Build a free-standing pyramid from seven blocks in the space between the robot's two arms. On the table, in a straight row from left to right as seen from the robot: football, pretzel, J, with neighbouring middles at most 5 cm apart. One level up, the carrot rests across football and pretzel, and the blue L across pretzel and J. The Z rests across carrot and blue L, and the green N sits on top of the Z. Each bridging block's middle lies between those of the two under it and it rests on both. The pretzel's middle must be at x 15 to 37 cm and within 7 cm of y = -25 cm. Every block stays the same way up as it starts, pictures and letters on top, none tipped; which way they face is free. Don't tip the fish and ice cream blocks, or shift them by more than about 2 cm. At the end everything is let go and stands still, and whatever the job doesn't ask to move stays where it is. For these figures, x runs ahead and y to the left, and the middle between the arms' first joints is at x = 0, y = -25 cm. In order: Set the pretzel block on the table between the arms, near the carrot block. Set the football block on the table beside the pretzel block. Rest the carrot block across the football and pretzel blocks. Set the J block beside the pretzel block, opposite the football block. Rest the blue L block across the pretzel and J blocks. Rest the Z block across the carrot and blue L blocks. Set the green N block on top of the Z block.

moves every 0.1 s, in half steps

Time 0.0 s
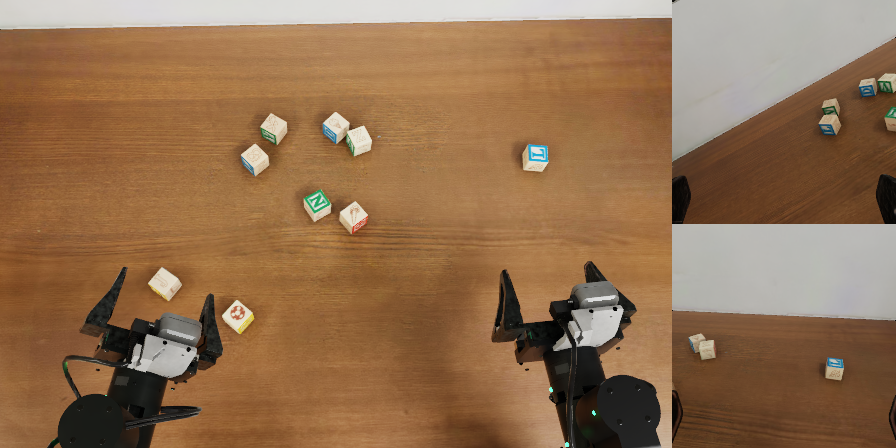C567 R564676309491508599600499510100 L455679305515508598589543483100

L502480506500500500466
L503460512501502502466
L509458535489504505484
L515452552481506508500
L520466571473506510500
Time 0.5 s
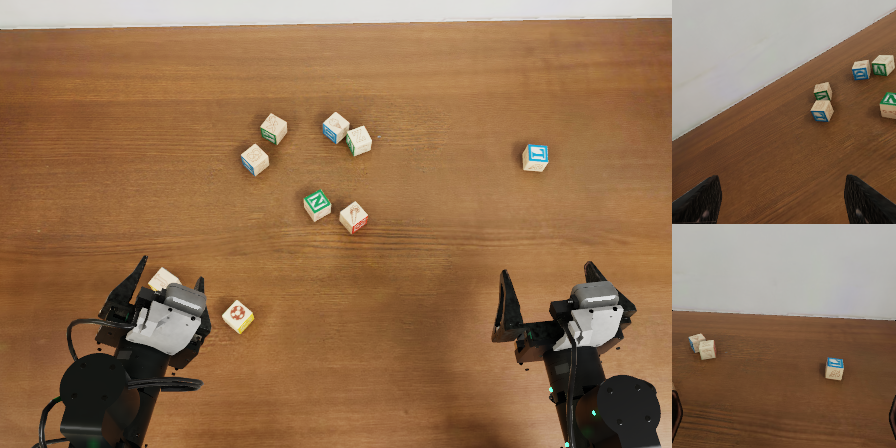C567 R564676309491508599600499510100 L456681310516525595587541474067

L523478578473506510500
L516470561486504507500
L516470564488504508500
L519474573484506508500
L517470563490506507500
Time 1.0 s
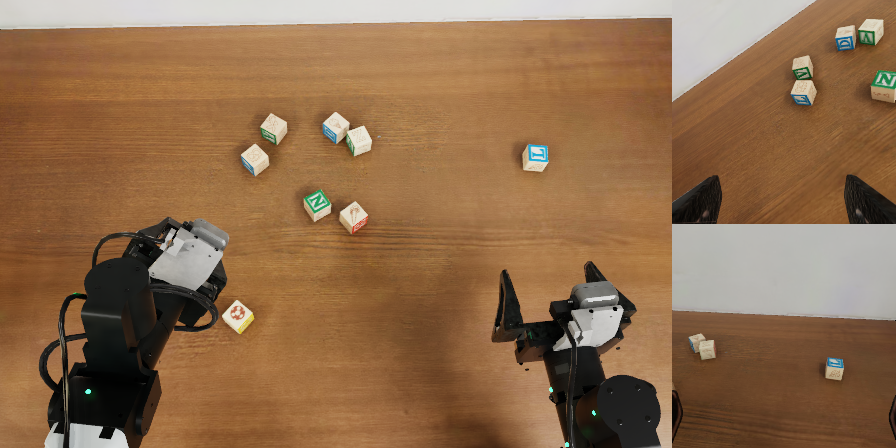C567 R564676309491508599600499510100 L459685323518548586584538461067

L517486563486506507500
L520490568479506509500
L519480562487506506500
L519482566487506506500
L521490572481508508500
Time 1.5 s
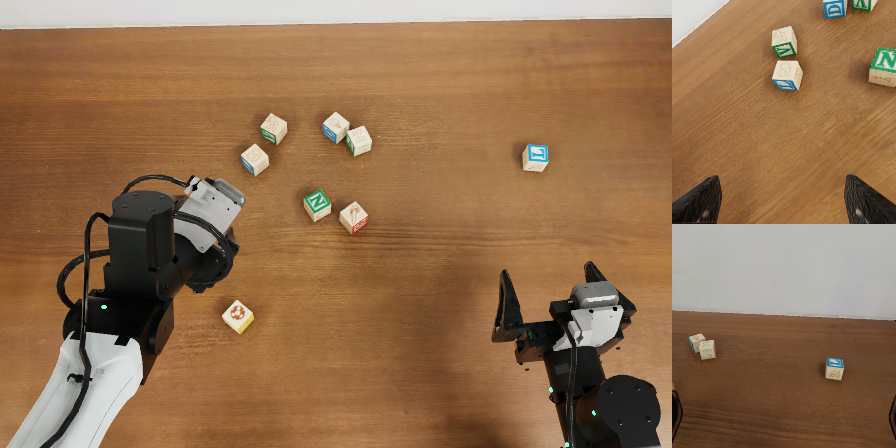C567 R564676309491508599600499510100 L462691332518567572581531451067

L519488566487506506500
L519492569486506507500
L522496574479508509500
L520488568487506506500
L520492571486508507500
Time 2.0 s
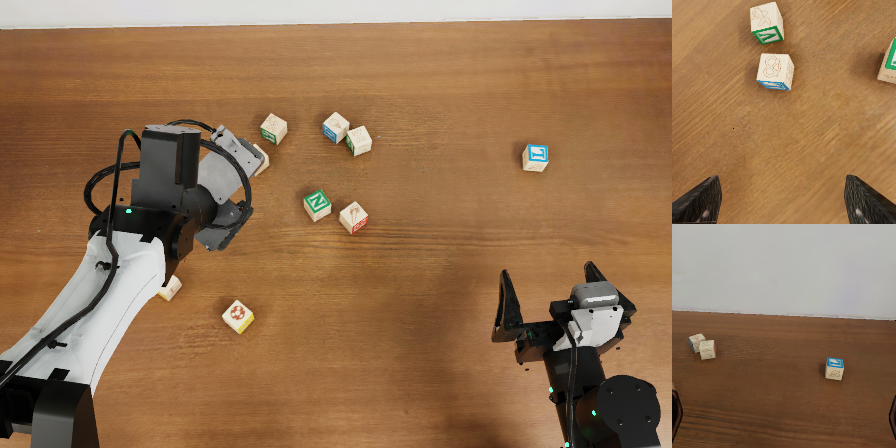C567 R564676309491508599600499510100 L465697342516581556578524442067

L523498576478508507500
L528504594472510509500
L531510595471510510500
L532506596472510509500
L529504596477510508500
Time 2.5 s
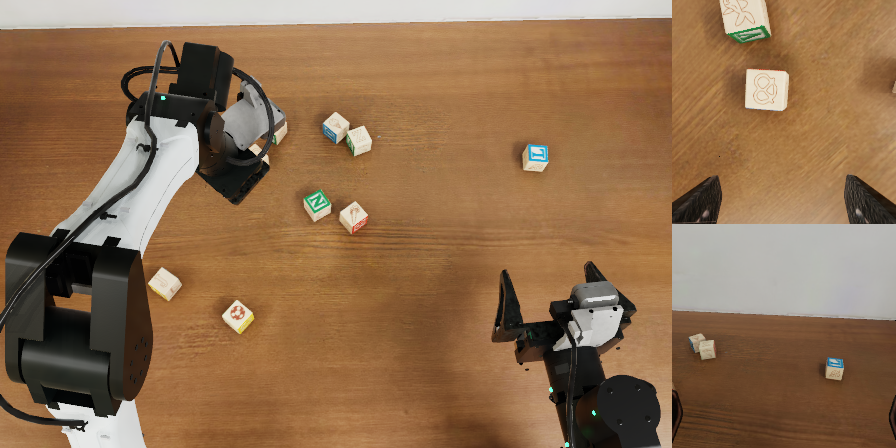C567 R564676309491508599600499510100 L469703355513596527574509433067

L522498574489508505500
L519504562489508505500
L518508550483508507500
L518510550489508505500
L514518532497506502500
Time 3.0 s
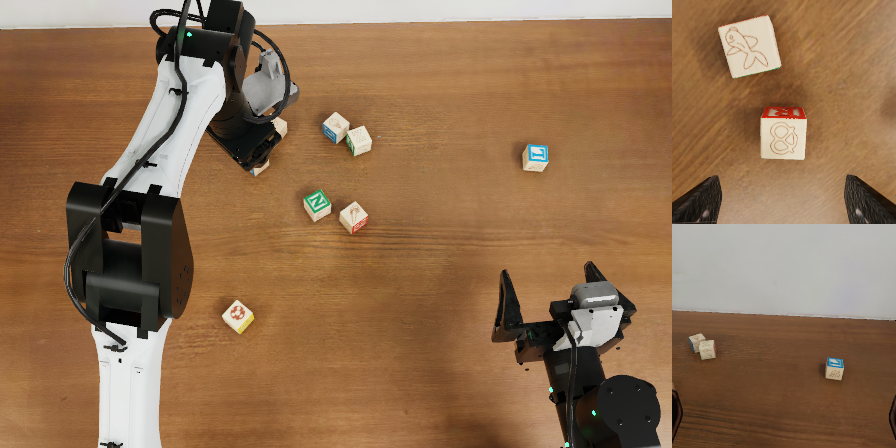C567 R564676309491508599600499510100 L471707364510599511572501430067

L507514514500504500500
L505508508501504502500
L505510504
L504516502498502501500
L503520498
L504526495496502501500
L503528493
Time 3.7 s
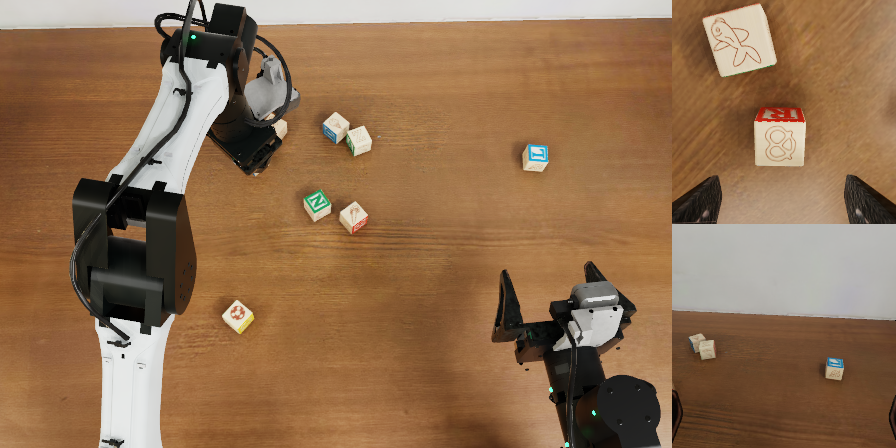C567 R564676309491508599600499510100 L471710363509599508571499430067

L504522499
L506518501
L505512504
L505512504
L505512504
L505512504
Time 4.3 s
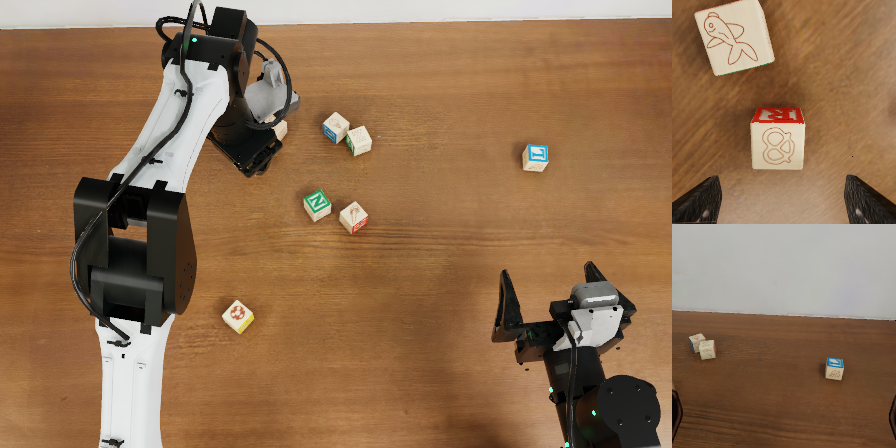C567 R564676309491508599600499510100 L471711363509599508571499430067

L506512501
L504508499
L504504499
hold
hold
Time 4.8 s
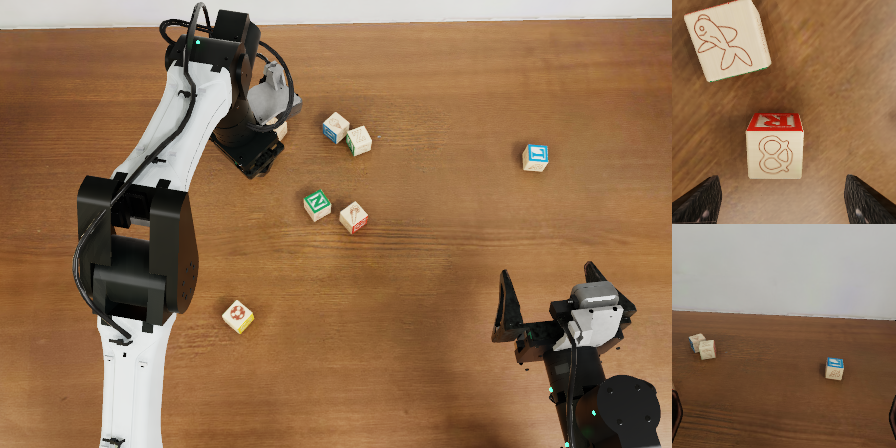C567 R564676309491508599600499510100 L472712363509599507571499429067

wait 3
L502496506500502500500
L503496512
L508508519
L509514525502504499500
L509522521
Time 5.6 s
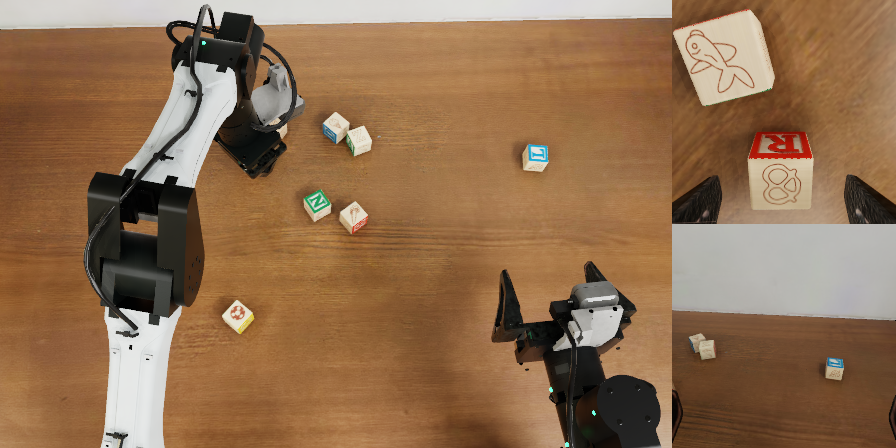C567 R564676309491508599600499510100 L472717365509599506570498428067

L508526516
L507514510
L505504508
L502500503
hold
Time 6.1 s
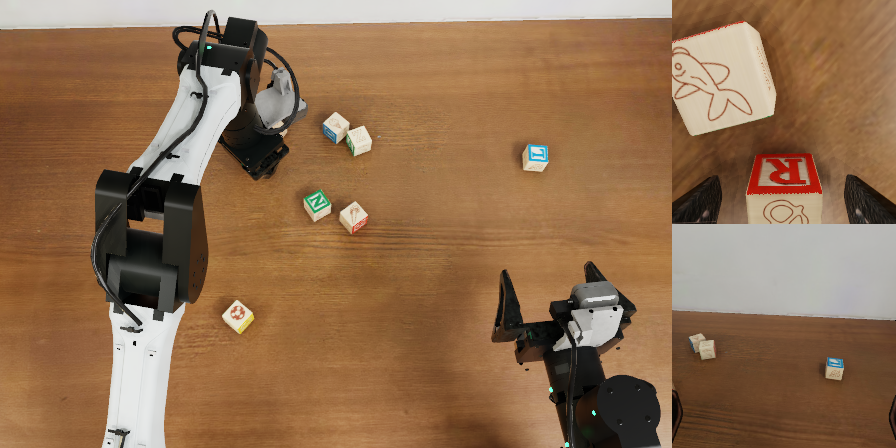C567 R564676309491508599600499510100 L473720366509599506569499428067

hold
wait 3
L501502502502500499460
L501500502502500499460
L501502497500500500476
L501500494498500501491
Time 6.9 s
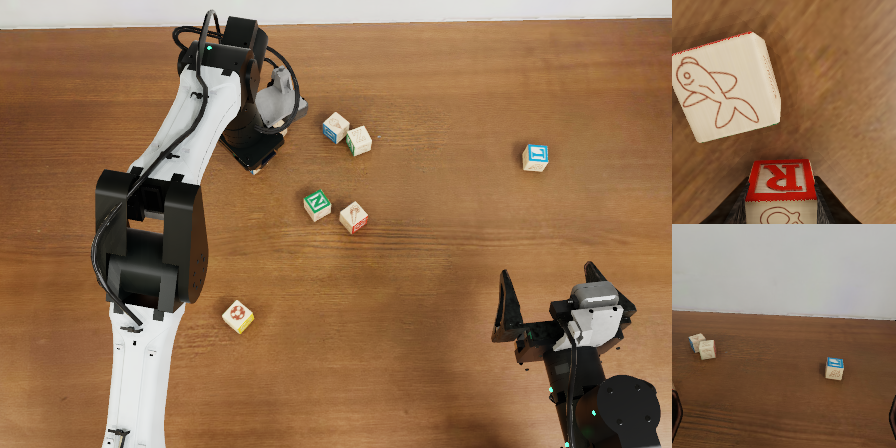C567 R564676309491508599600499510100 L473720367509599508569499428030

L502462506504500499492
L505422518511500498492
L508386519512498497490
L511362521517494496490
L523364487517482496490
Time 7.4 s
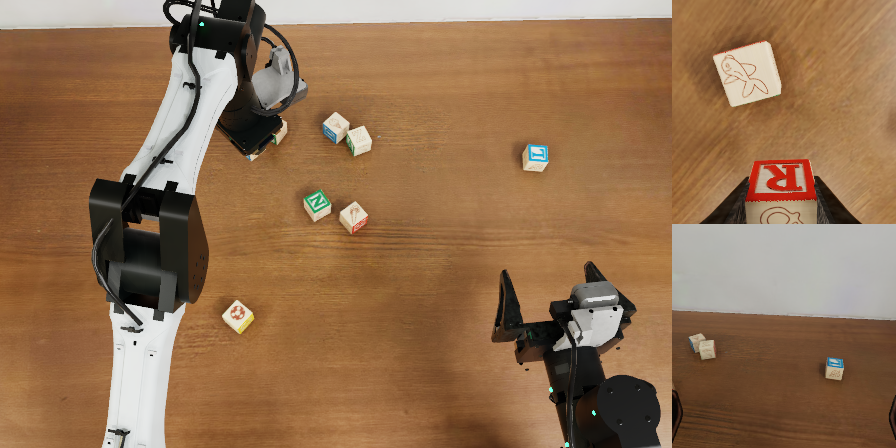C567 R564676309491508599600499510100 L474707367509599508569499428030

L535370458518472495490
L543396434513462494490
L545412437517456493490
L540444438514452496490
L536470434506450498490
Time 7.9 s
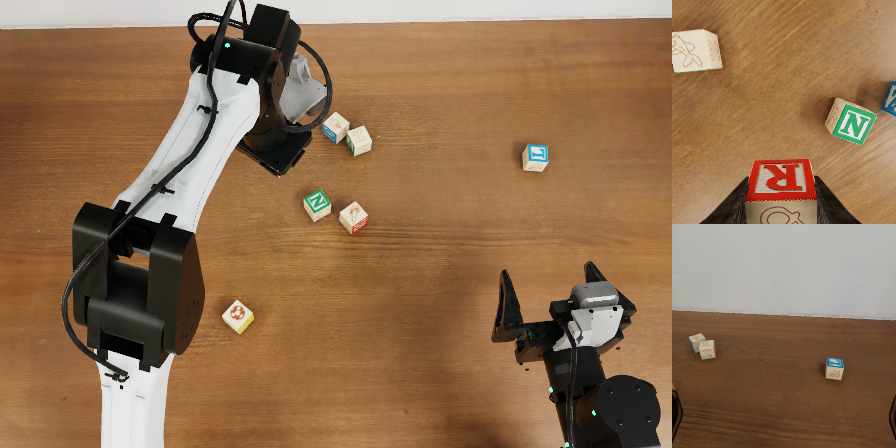C567 R564676309491508599600499510100 L484698353510599512581499442030

L534480435504448499490
L534476439508448497490
L535470441509446496490
L537468443511446495490
L538472444511446495490
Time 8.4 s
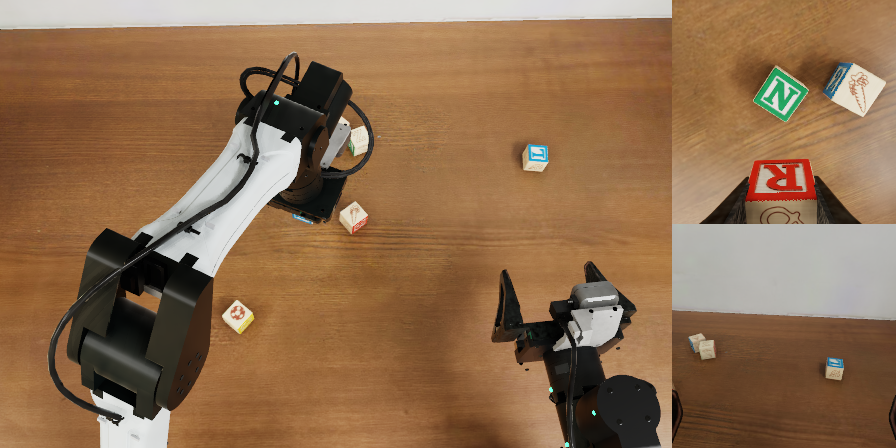C567 R564676309491508599600499510100 L495702337507599512593497464030

L535476444509446496490
L535478444509446496490
L534478446509446496490
L531488453509448496490
L525494465509450499490
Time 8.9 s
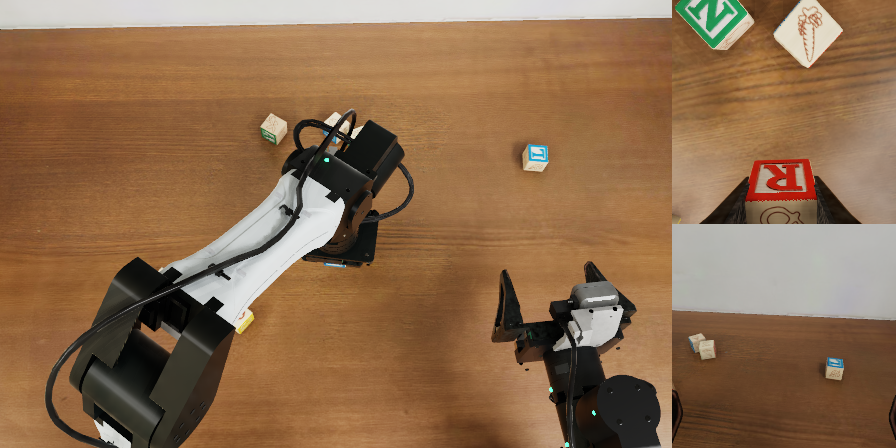C567 R564676309491508599600499510100 L504705323504599511599498489030

L517498475509456499490
L505500492508468502490
L494504502507478503490
L489504509508484505490
L489510509506490506490
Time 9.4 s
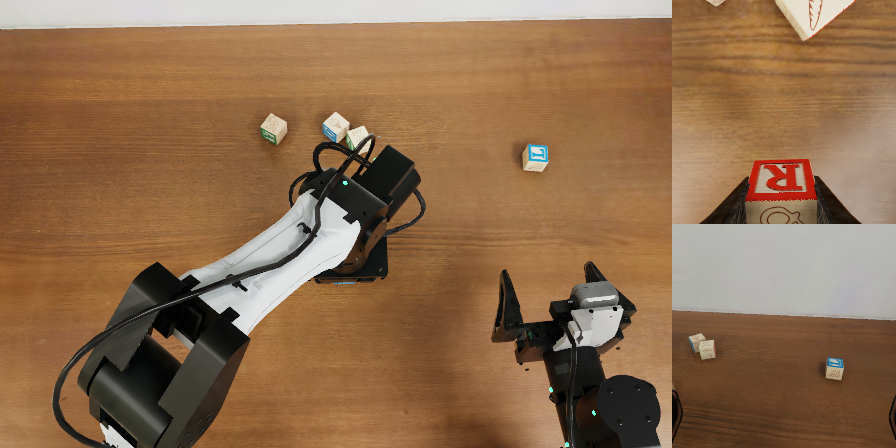C567 R564676309491508599600499510100 L506709319502599511600498502030

L489512509504492507490
L491514508503494508490
L490516507503494508490
L491514508504494507490
L491512508504494507490
